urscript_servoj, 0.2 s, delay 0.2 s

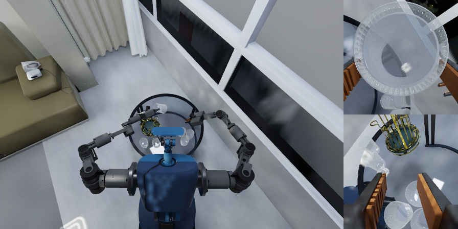R joints -150 -58 54 -46 57 -55, 492 -156 296, 10 75 -66, 85 -41 -33, 27. L joints -23 55 -85 -44 7 -80, 564 110 350, 62 -70 -36, -29 -63 72, 67. Camera -93 0 1500, 47 -2 -88, 1 -100 2
servoj([-2.6192, -1.0202, 0.9403, -0.8047, 0.9983, -0.9513]) # right
rq_move(155) # right
servoj([-0.3938, 0.9621, -1.4805, -0.7604, 0.1257, -1.3945]) # left
rq_move(3) # left

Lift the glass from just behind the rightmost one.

servoj([-2.6246, -1.1370, 0.8452, -1.2158, 1.0490, -0.6131]) # right
servoj([-0.5393, 1.1051, -1.3607, -1.0363, 0.5297, -1.0073]) # left
rq_move(60) # left
